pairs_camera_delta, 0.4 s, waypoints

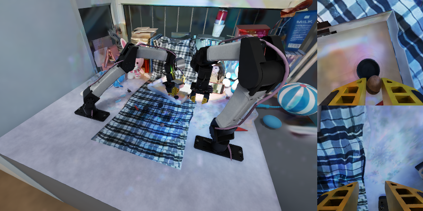R 206 -23 709, 1 78 63, 94 20 -26, 33. L 100 -76 887, 22 93 28, -80 34 -49, 18. Camera 532, -1 -77 -63

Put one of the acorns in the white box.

R: position x=+0 y=+0 z=+0 grip=+1 | L: position x=+10 y=+3 z=-5 rotation rx=+1.1 ry=+1.5 rz=-1.7 grip=-14
